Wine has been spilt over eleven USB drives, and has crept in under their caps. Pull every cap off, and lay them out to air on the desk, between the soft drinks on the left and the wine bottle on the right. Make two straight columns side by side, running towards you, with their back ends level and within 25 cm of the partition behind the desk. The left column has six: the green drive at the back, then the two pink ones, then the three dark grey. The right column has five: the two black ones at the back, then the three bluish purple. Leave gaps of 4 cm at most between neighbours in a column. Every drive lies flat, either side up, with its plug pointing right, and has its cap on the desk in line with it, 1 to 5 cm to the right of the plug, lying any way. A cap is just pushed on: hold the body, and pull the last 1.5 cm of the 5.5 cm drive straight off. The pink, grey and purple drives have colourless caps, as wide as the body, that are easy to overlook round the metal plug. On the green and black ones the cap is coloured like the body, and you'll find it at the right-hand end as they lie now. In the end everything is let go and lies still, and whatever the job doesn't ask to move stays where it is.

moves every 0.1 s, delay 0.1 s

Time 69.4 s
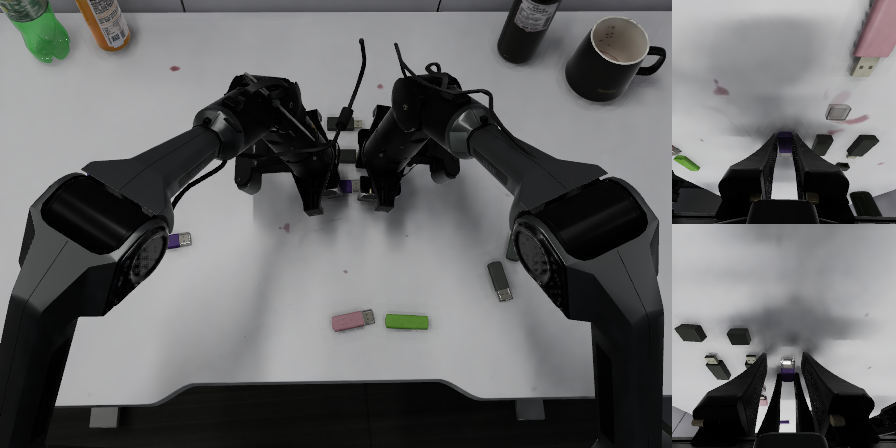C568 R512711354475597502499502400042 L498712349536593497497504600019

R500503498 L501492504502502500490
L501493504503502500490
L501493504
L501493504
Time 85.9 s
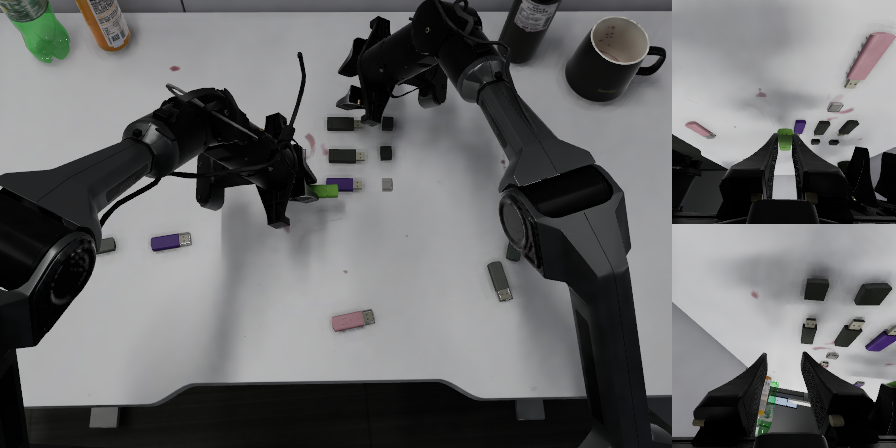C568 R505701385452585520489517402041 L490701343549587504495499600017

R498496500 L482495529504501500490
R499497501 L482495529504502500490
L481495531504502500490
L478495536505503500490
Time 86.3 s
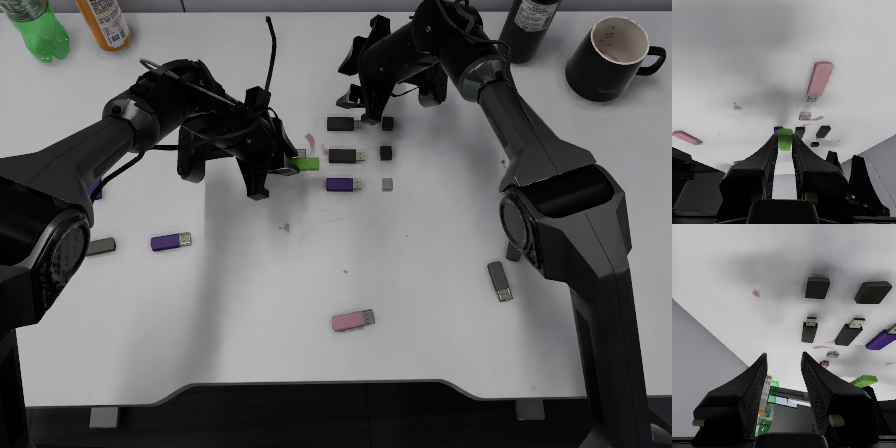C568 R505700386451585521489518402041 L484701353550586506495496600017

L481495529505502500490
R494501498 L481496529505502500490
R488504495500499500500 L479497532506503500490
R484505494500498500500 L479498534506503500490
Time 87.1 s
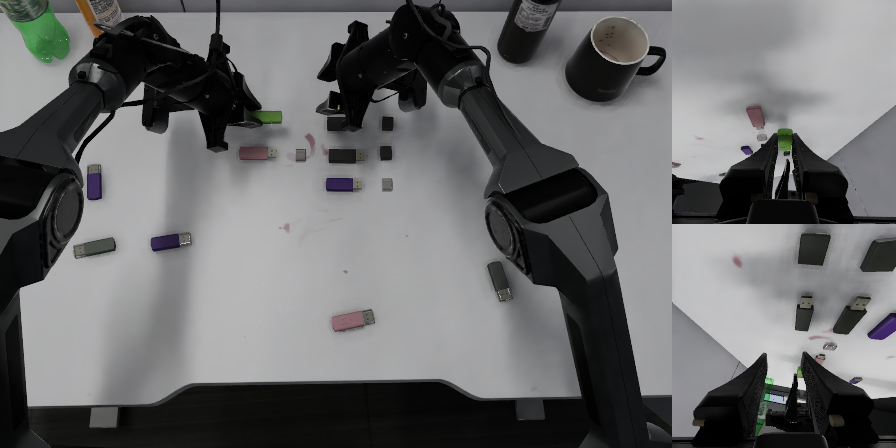C568 R496700382450585518494517402041 L470703372551585512498487599017

R472518493500497499500 L497511508
R478517496 L500511506
R483516496 L501509505
R487515497 L500505505
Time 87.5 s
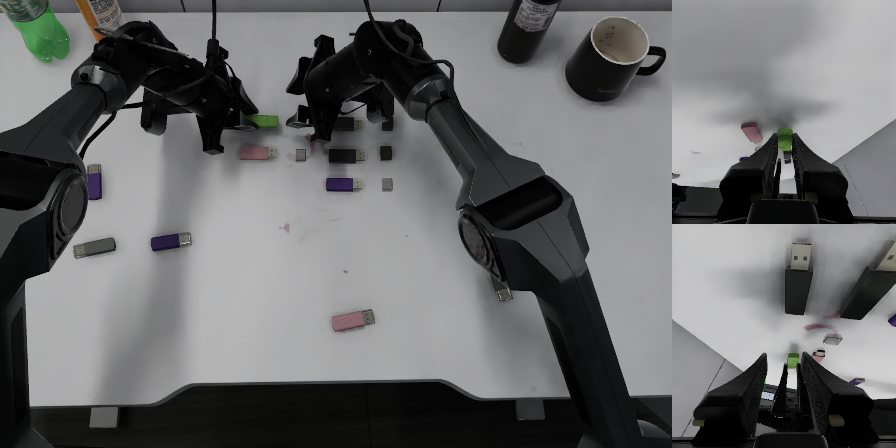C568 R486704379449584516497517402041 L469708373551585511500487599017

R489514499 L500501505
R491513500 L500498505
R493513499 L500497505
R494514499 L500497505
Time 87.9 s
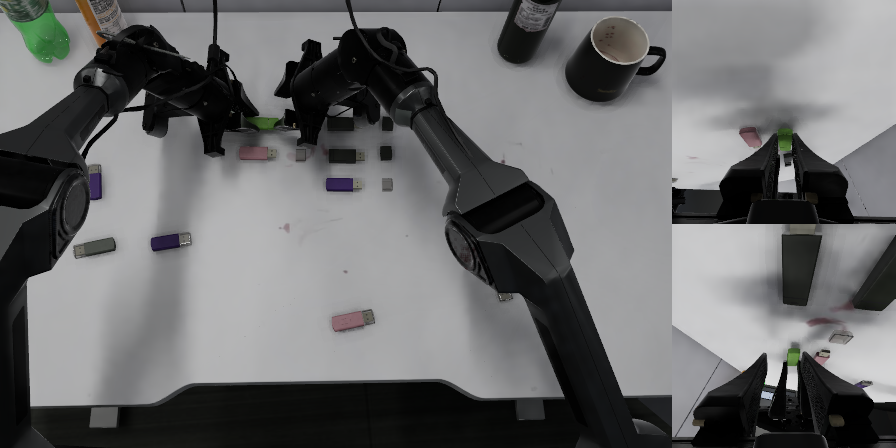C568 R482706380448584518496518402041 L469710373551585511500487599017

R494514498 L500497505
R494513498 L500497505
R497512498 L500497505
R498510498 L500496504
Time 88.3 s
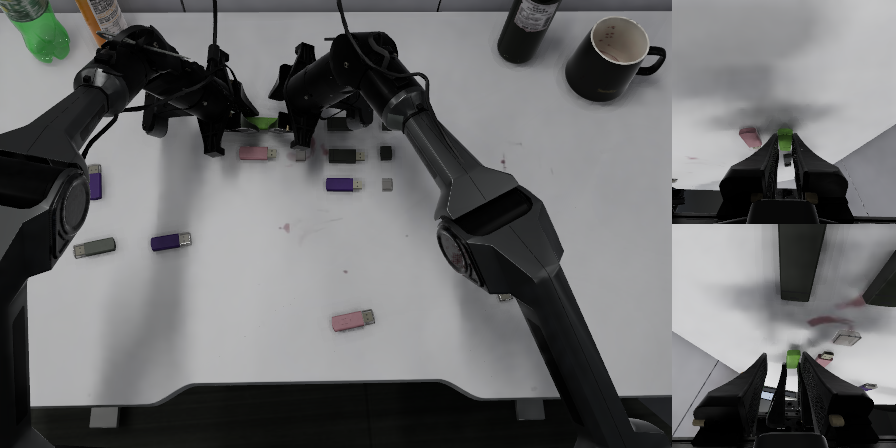C568 R480708379449584517496518402041 L469710373551585512500487599017

R500509498 L500496504
R501508499 L500497504
R501508499 L500497503
R501508499 L500497503
R501508499 L500497503
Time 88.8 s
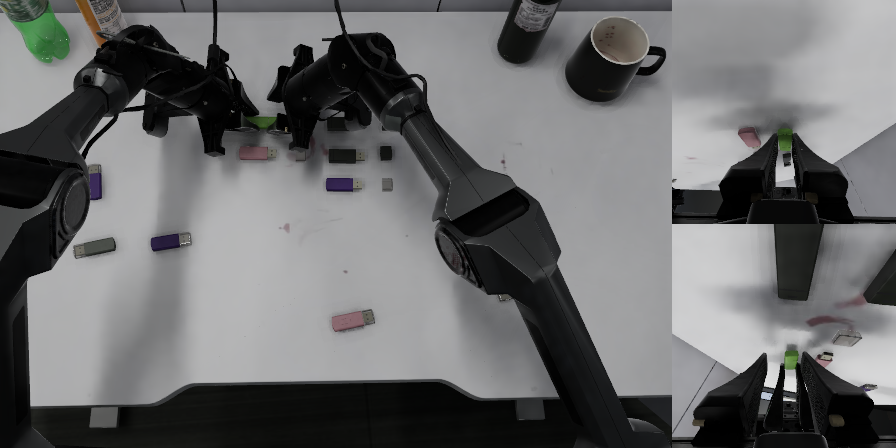C568 R480708379449584517496517402041 L469710373551585512500486599017

R501508499 L500497503
R501508499 L500497503
R501507498 L500497503
R500506498 L500497503
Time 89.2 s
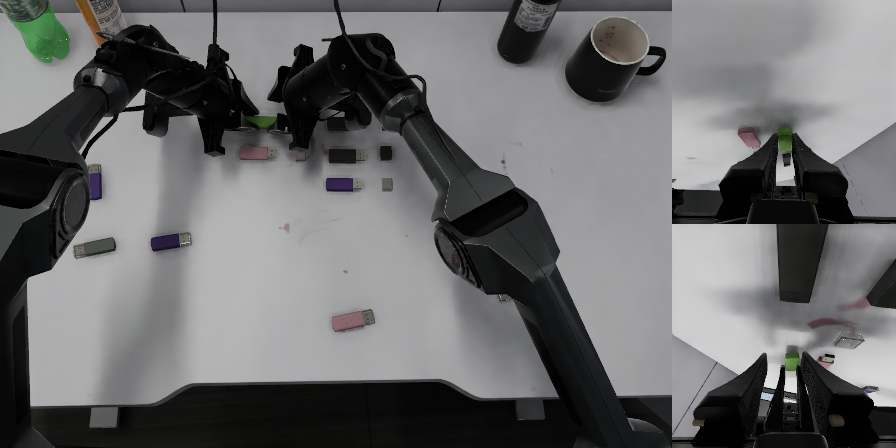C568 R480709380449584517496518402041 L469710373551585512500486599017

R500505498 L500497503
R500506497 L500498502
R501506498
R501506498
R501505498
R501505498
R501505498
R501505498
R501506498
R501506498
R501505498
R502507496500499499488
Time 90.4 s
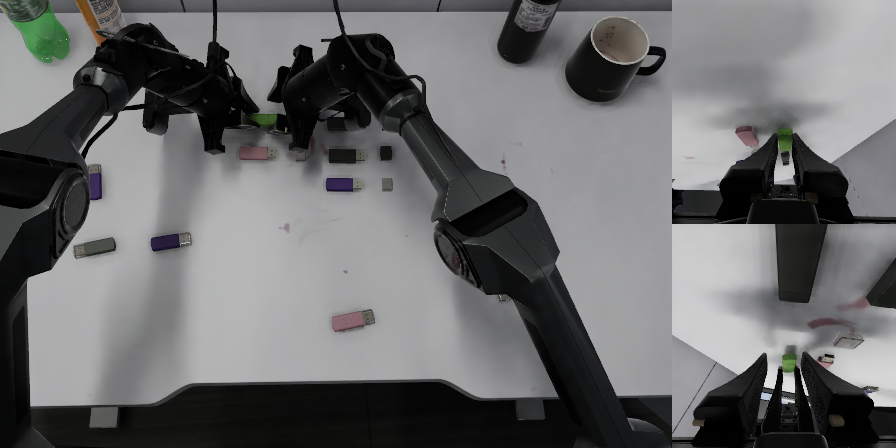C568 R480709379449584517496518402041 L469709374551585513500485599018

R503508493500499499488
R502507495501499499474
R500502499502499500479
R499501500501499500490
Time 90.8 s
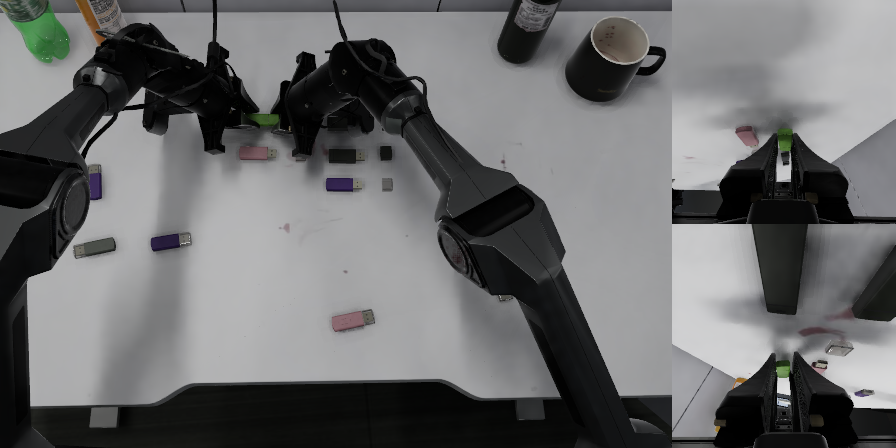C568 R481711378450585517496517402016 L469709374551585513500485599018

R498501499501499500494
R499501499501499500494
R499502499501499500494
R501502499
R504501499
R507501499
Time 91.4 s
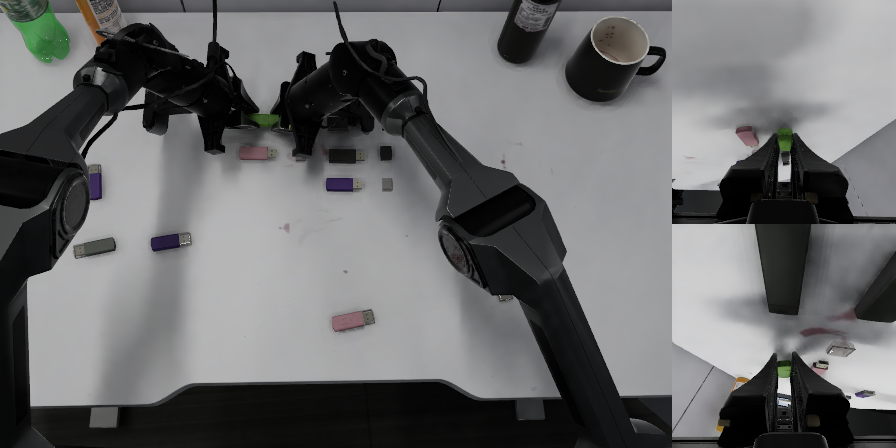C568 R481711378450585517496518402016 L469709374551585513500485599018

R509502498
R511502498
R514501499 L498500501
R517502500 L497501501
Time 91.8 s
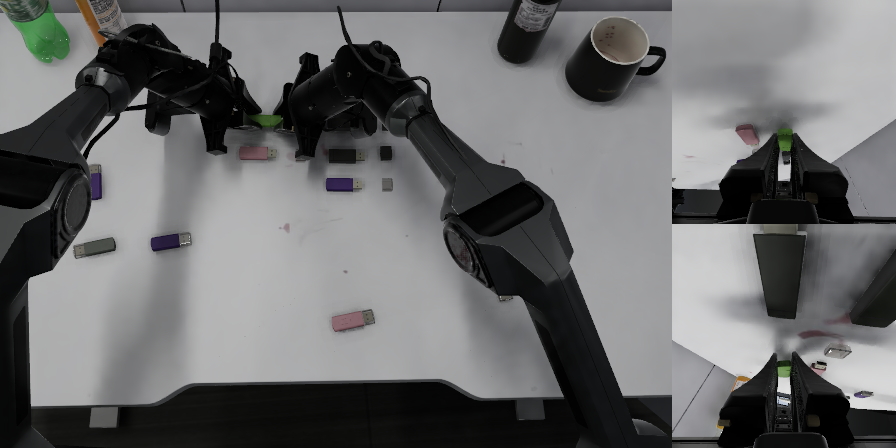C568 R482711378449584518496519402016 L470709374552585512500486599018

R519502501 L495502501
R517502502 L493502502
R518503502 L491505502
R519503503 L489507501
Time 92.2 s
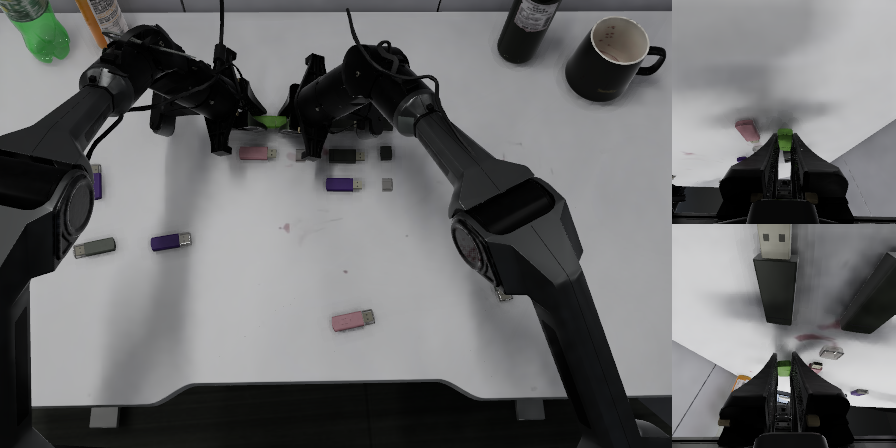C568 R484710377448584518496518402016 L472709373553584512501486599018

R519503503500499497490 L489508501
R519505503500499497490 L487510502501498502490
R520507504 L487512502501498503490
R519504504 L487509502501498503490
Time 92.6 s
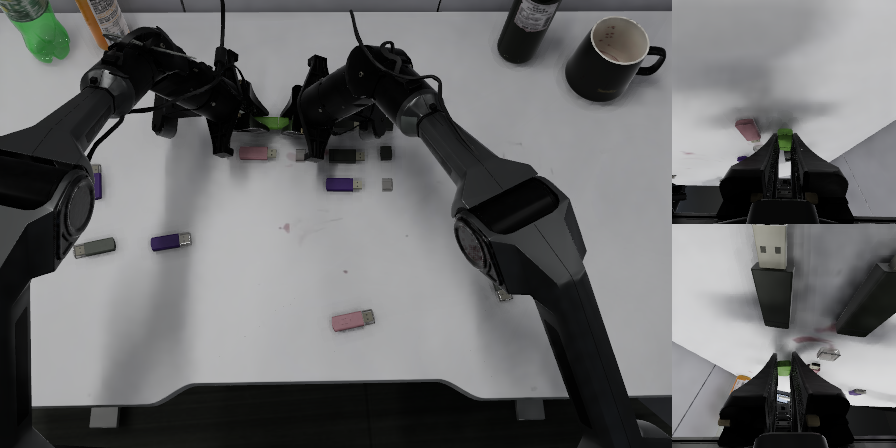C568 R485711376448584517497518402016 L473709372554584511501486599018

R518501505 L486506503501498503490
R517501505 L485506503500498503490
R517501505 L485506504500498503490
R517501506 L485506504500498503490
R517501505 L485506503501498503490
R517501506 L484506504501498503490
R517501505 L485506504501498503490
R517501506 L485506504500498503490
R517501506 L485506504500498503490
R517500506 L485506504501498503490
R517501505 L484506504501498503490
R517501506 L484506504501498503490
R517501506 L485506504500498503490
R517501506 L485506504500498503490
R508501505 L485504504501498503490
R501500505 L485502505501498503490
R495500505 L485501505501498503490
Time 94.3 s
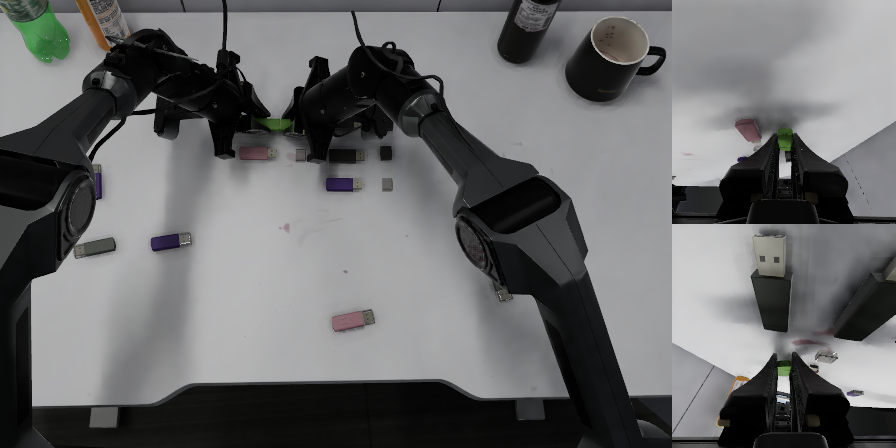C568 R485711376448584516498518402016 L473709373554583512501485599017

R491500504 L486501505500498503490
R490501502 L487501503500499503490
R490501500 L490501502
R490502498 L493501500
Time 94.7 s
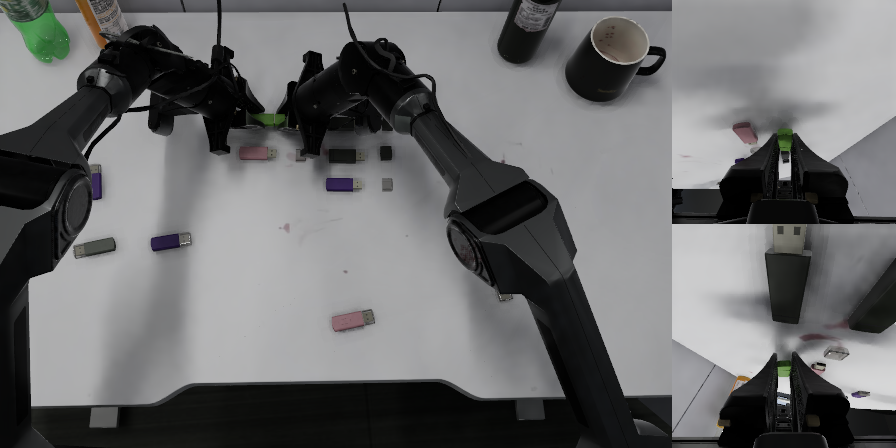C568 R483710378449584517498519402016 L471709374553584514500484599017

R489502498 L495501500
R490502497 L496501499
R493502497 L497501498
R494503496 L498502497
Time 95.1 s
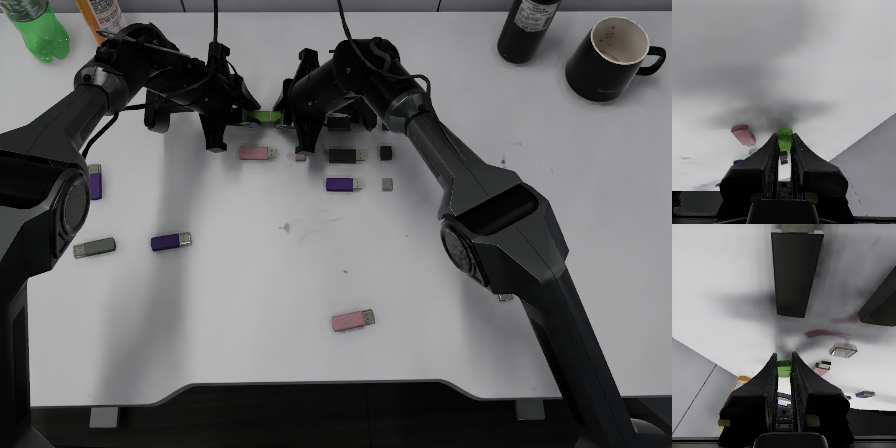C568 R482710379450585518497519402016 L470709375552584514499483599017

R495503496499500500521 L498502497
R495503496499500500521 L498502497
R495503496499499500515 L499502497
R495503496 L502501496
